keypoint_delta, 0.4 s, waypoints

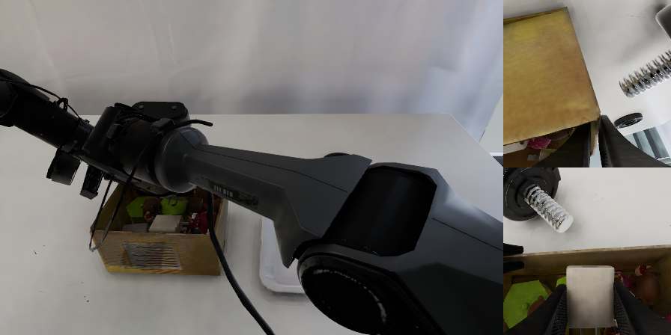R -127 350 423, 4 77 64, 100 0 -6, 34. L -198 362 467, 66 73 17, 6 -27 96, 6. Camera 457, -1 60 80, 100 1 0

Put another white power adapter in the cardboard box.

R496522502503497502494497503 L500500500500501496500499504
